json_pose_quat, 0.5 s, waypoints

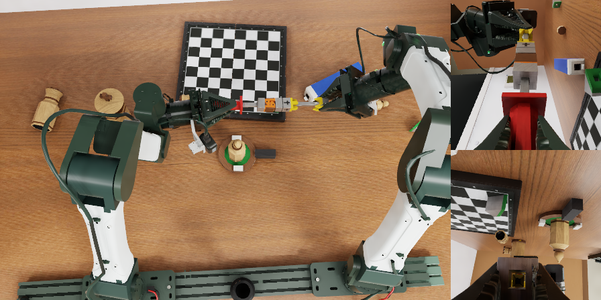R 374 -203 126, 5 71 -70, -100 0 -7, 24. L 378 6 130, 12 -99 -2, 6 3 -100, 20. Camera 8 26 895, 33 0 -94, -5 -100 -1
{"right": {"position": [0.374, -0.203, 0.126], "rotation": [0.293, -0.661, 0.644, 0.248], "gripper": 0.024}, "left": {"position": [0.378, 0.006, 0.130], "rotation": [0.066, -0.020, 0.713, -0.698], "gripper": 0.020}}

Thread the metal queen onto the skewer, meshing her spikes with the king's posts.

{"right": {"position": [0.374, -0.175, 0.128], "rotation": [0.295, -0.659, 0.645, 0.249], "gripper": 0.000}, "left": {"position": [0.379, 0.007, 0.130], "rotation": [0.067, -0.021, 0.713, -0.698], "gripper": 0.000}}
